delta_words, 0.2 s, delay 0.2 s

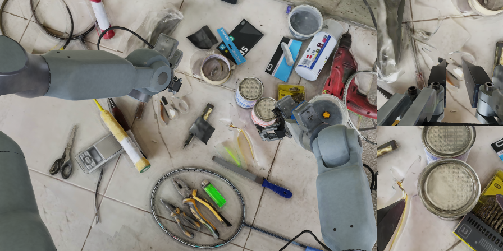R 216 1382 386, -36 80 48, 80 0 60, 101. L -49 1317 449, 12 96 25, 90 -1 -43, 19. Camera 1452, 0 97 25, 100 0 0

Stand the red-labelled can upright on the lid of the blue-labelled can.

R left 12 down 31 away 13 tipnear 1 open 1 L open 1
